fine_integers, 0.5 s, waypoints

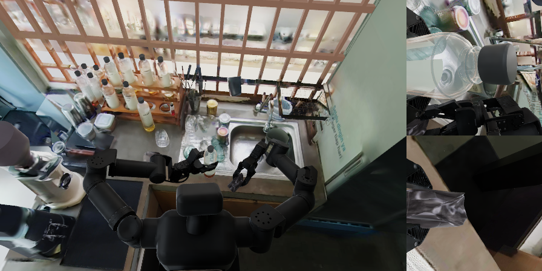R 351 -215 20, -47 40 -79, 64 77 1, 45. L 425 -71 162, 53 -73 -42, -81 -59 0, 66. Camera -169 -21 1292, 55 0 -84, 1 -100 0
35074,-21528,2011,-8431,-23544,-2981,4453,42477,-7138,16174,20502,-10487,13108,6644

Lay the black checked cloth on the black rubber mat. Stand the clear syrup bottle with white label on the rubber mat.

35247,-18304,10706,-10276,-22778,-3752,2005,42150,-3944,20313,21088,-9888,13382,4992
